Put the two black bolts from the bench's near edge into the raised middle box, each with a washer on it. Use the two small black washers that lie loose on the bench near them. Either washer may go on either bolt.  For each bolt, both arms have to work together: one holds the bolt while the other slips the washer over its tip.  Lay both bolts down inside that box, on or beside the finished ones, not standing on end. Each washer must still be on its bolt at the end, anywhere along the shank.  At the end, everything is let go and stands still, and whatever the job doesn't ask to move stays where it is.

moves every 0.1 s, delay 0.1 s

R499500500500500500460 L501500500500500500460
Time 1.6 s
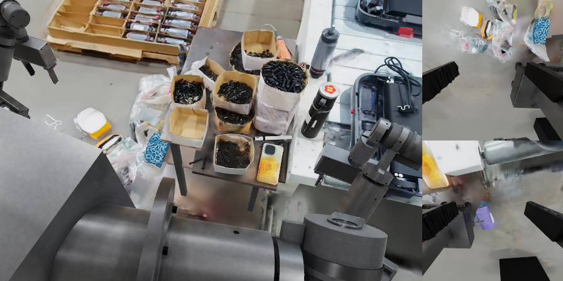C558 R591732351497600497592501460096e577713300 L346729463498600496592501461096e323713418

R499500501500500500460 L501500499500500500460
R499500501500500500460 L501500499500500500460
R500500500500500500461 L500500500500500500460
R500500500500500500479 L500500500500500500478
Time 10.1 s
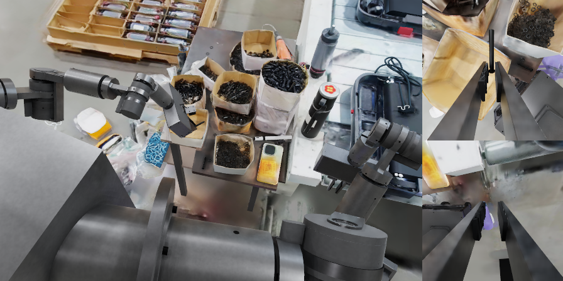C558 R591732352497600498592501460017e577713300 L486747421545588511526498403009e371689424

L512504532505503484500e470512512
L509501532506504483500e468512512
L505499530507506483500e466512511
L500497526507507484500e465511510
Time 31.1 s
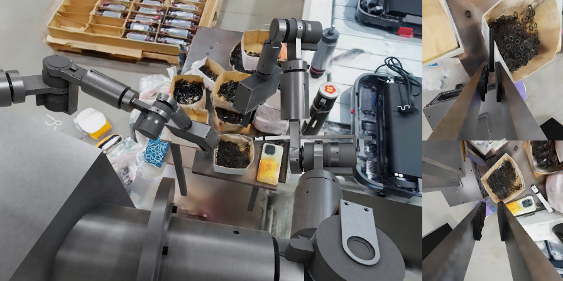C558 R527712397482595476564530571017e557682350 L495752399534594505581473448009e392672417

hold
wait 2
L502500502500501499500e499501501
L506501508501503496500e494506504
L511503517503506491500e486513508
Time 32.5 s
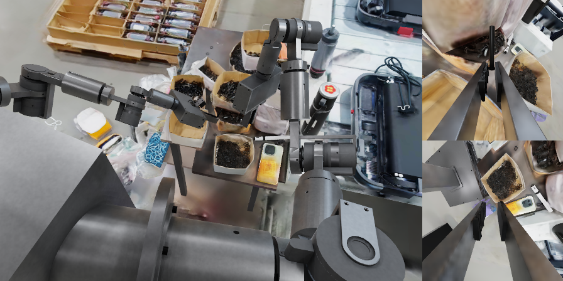C558 R527712397482595476564530571017e557682350 L502746431582557508529471409009e359693429

L470488524524517486500e447518508
L465490517524517488500e449514506
L464492510522516490500e453511504
L466495505520513492500e459508502
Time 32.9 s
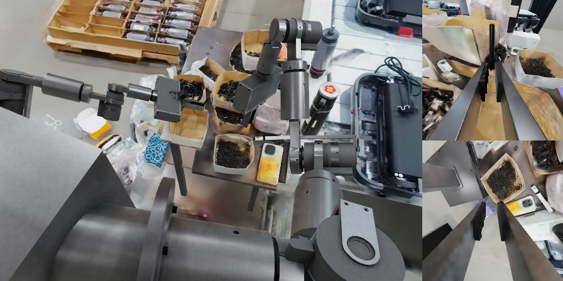C558 R527712397482595476564530571017e557682350 L488741438593537502501503400009e338699432

L470497501517511494500e466505502
L476499499512509497500e475502502
L485500499507505498500e485500502
L494501500e494502499
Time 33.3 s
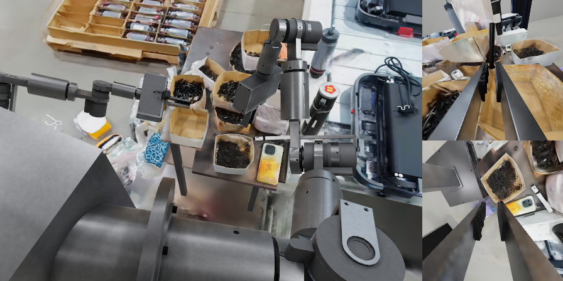C558 R527712397482595476564530571017e557682350 L479740438595531496489523403009e327701433

hold
hold
hold
hold
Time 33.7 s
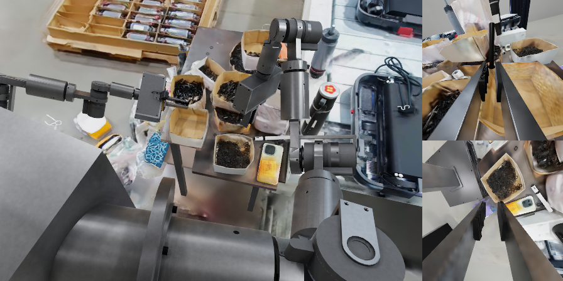C558 R527712397482595476564530571017e557682350 L478740438595531496489523403009e326701432

R499501502501499501500e500500500
R496504505502496501500e497500500
R493510509503492501500e493500501
R489515513504489502500e490501501
R486518516505486502500e487501501
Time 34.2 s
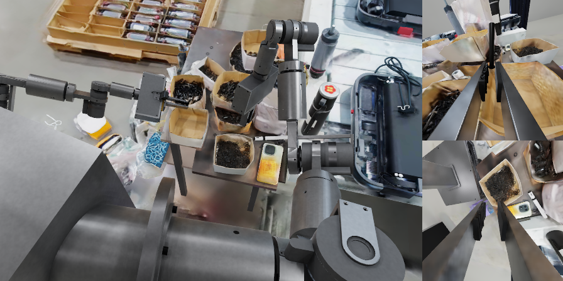C558 R524716402483596479555528579017e554682351 L478740438595531496489523403009e326701432

R484522518506483502500e485501501
R482525519507481501500e483501501
R481527519507479501500e482502500
R481529519507477501500e481501500
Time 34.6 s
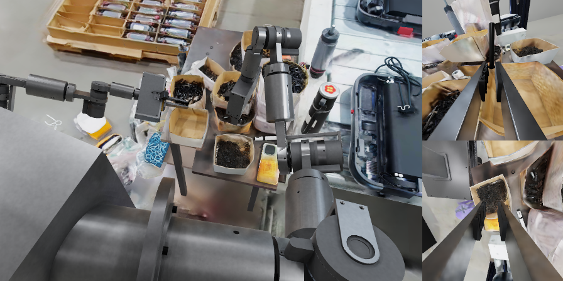C558 R517727410486598484529519594017e548683351 L478740438595531496489523403009e326701432

R481529518507476500500e480501500
R481529517507475499500e480501499
R482529516507475498500e480501499
R484527514507476497500e481501498
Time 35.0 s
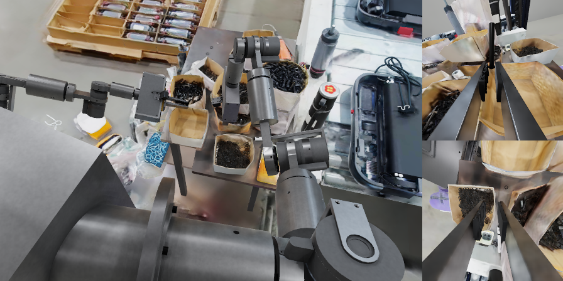C558 R510739418492599492492508599017e539683351 L478740438595531496489523403009e326701432

R485525512506477497500e483501498
R486522510504479497500e484499499
R488519509504482497500e486499499
R490515507503485498500e489500498
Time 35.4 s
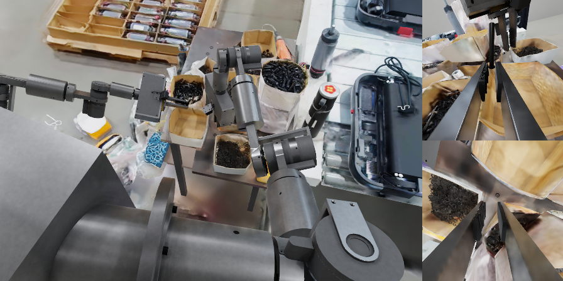C558 R504749424498600498461501592017e533683350 L478740438595531496489523403009e326701432

R493511504502488498500e492500499
R496506502501493499500e496501499
R499502500e498501499
hold
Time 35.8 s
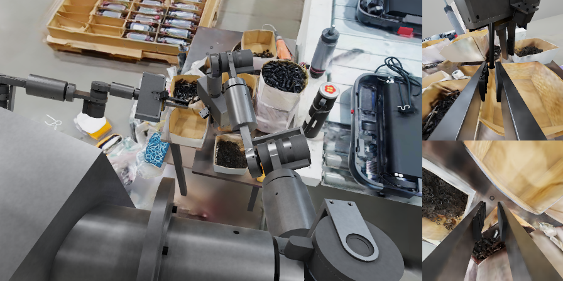C558 R502752425500600500451500587017e530683350 L478740438595531496489523403009e326701432

hold
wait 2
R499512501e499501499
R499537502e496502498
R501554499e494503497
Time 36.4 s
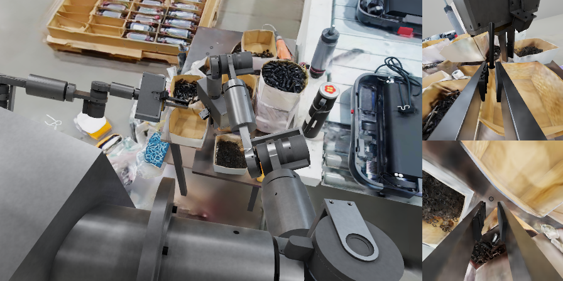C558 R502759426500600500451500587017e529683350 L478740438595531496489523403009e326701432

R501544496e495503497
R500519497e498502498
R500503499
hold
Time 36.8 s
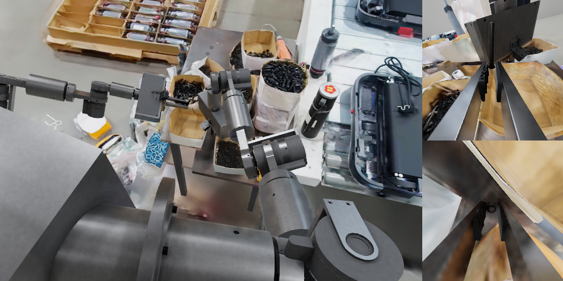C558 R502770424500600500451500587017e528684349 L478740438595531496489523403009e326701432

hold
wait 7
R500500500500500500491
R500500500500500500491
hold
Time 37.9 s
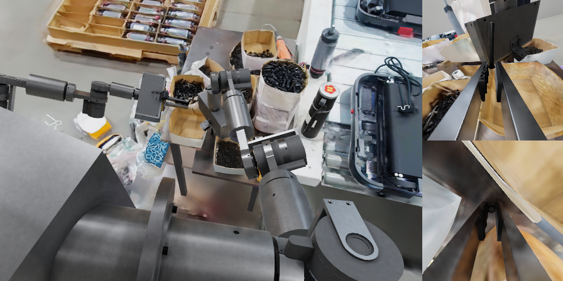C558 R502770424500600500451500587011e528684349 L478740438595531496489523403009e326701432

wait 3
R499491501500501501500e501501500
R496469504500504502500e503499501
R495444505501507503500e505497503
R497428503501508503500e507496503
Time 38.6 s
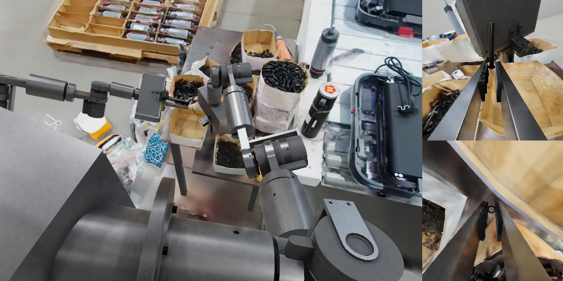C558 R501757425497600500456499590011e529683350 L478740438595531496489523403009e326701432

R502427498501509502500e507495504
R504437495502508502500e506496503
R504460496501505501500e504498502
R502485499e501498501
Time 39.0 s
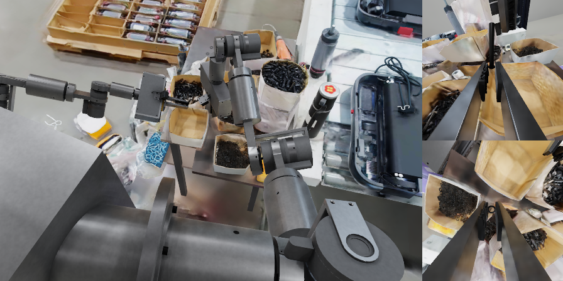C558 R502732423495600501466497594011e531682351 L478740438595531496489523403009e326701432

R500497500
hold
hold
hold
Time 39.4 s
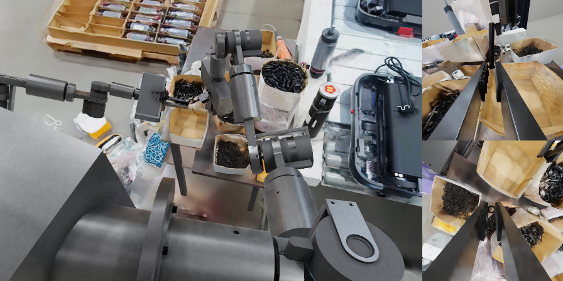C558 R502731423495600501466497594011e530682351 L478740438595531496489523403009e326701432

R495499502501503502500e498502498
R483496507504510506500e489504495
R469492513506518511500e479506491
R462489516506525515500e471506488
R463488516504531517500e468506485
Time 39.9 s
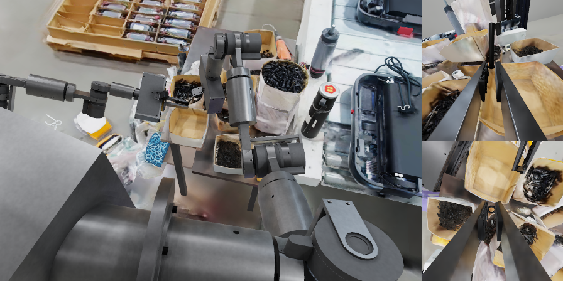C558 R491728429482598512493486599011e524683347 L478740438595531496489523403009e326701432

R468491514501532518500e468506484
R477495511500530517500e472505484
R485498507498525514500e478504486
R492501503498515509500e486502492
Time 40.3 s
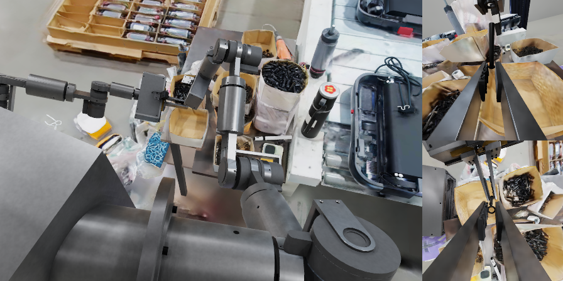C558 R481725434467591524540490591010e513685342 L478740438595531496489523403009e326701432

R497501501499505503500e495501497
hold
hold
hold
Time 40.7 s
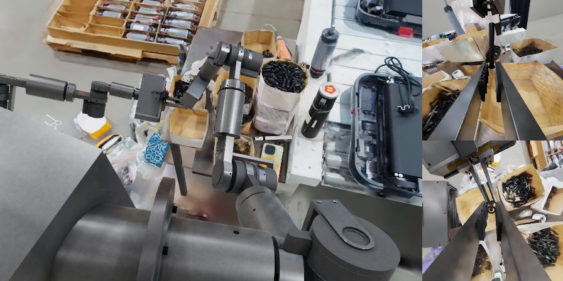C558 R481726435466591525545492589011e511686341 L478740438595531496489523403009e326701432

hold
R500502500e500502499
R500506500e501503498
R501507500e501504497
R501503499e500502498
R500501500
hold
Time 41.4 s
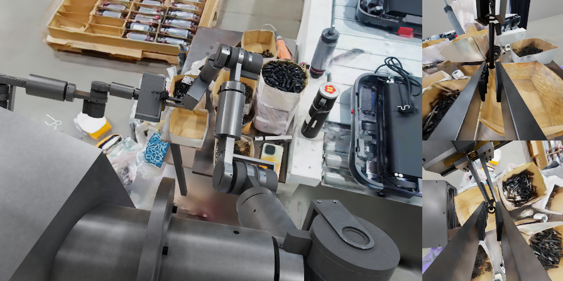C558 R481727434466591525545492589011e511686340 L478740438595531496489523403009e326701432

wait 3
R499501500
R499502500
R499502500
R499502500e509505501
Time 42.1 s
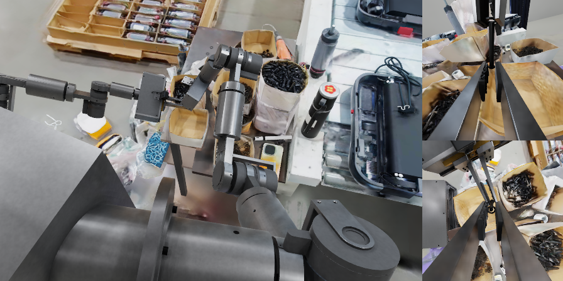C558 R481728435466591525545492589011e512686340 L478740438595531496489523403009e326701432

R499503501e511505501
R501504501
R499504501
R498505501
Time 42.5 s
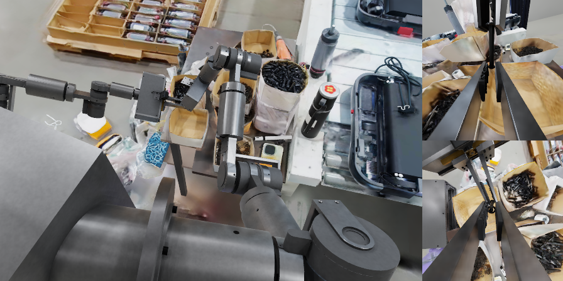C558 R480729435466591525545492589011e514687341 L478740438595531496489523403009e326701432

R498505501
R498505501e507503500
R498504501e509504501
R500503501500500500507
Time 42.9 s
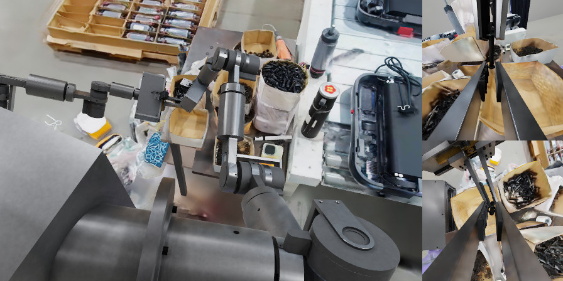C558 R479731435466591525544492589011e515688341 L478740438595531496489523403009e326701432

R500502500500500500507
R500500500
hold
R502494498
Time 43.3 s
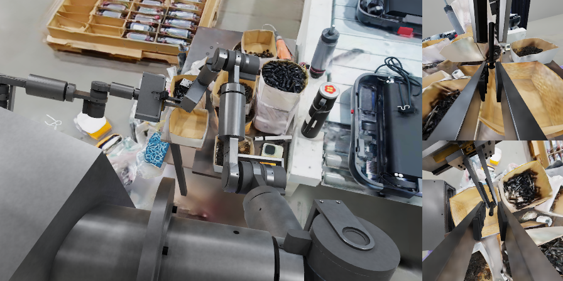C558 R479732436466591525545492589017e516688341 L478740438595531496489523403009e326701432

R504490497
R505488497e508502501
R505487497e509502502
R504492499
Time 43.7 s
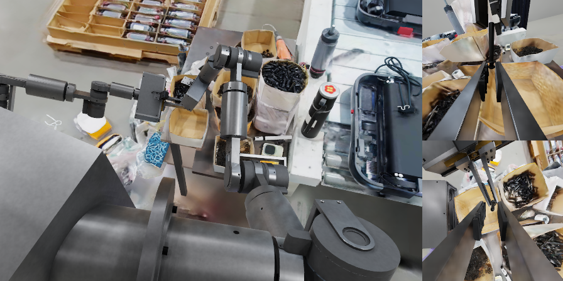C558 R481727434466591525544492589017e517688342 L478740438595531496489523403009e326701432

R501498500
hold
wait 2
R507499498498501501500e505500501
R525497494493505501500e518498508
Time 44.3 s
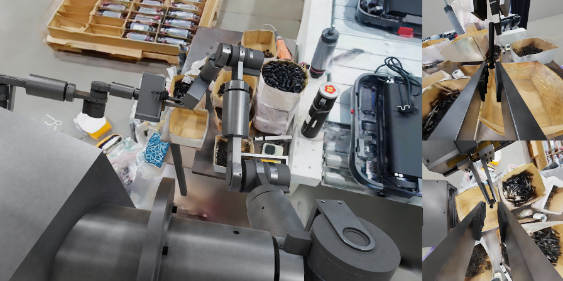C558 R482726433466591524545494589017e521687343 L478740438595531496489523403009e326701432

R547493489487509501500e535494515
R564487484482512502500e547489519
R573480479480514502500e554485519
R574473475480514502500e556483516
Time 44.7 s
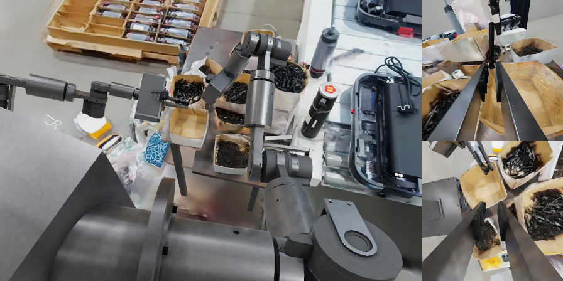C558 R507721426465594505559517579017e537684349 L478740438595531496489523403009e326701432

R568470474482513502500e551483512
R554473478486511502500e541486507
R533483487492507501500e525491503
R513493496497502500500e510496501
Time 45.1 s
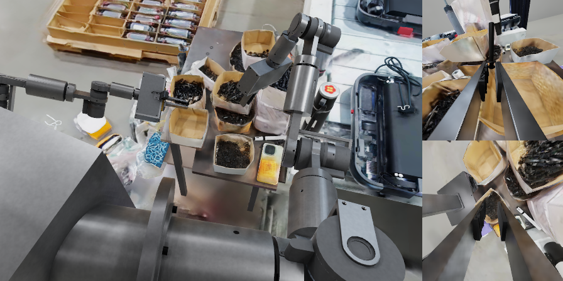C558 R529710416462592491569534563017e553678353 L478740438595531496489523403009e326701432

R502499499
hold
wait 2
L509496510498496500500e508499500
L530485535493487500500e529499496
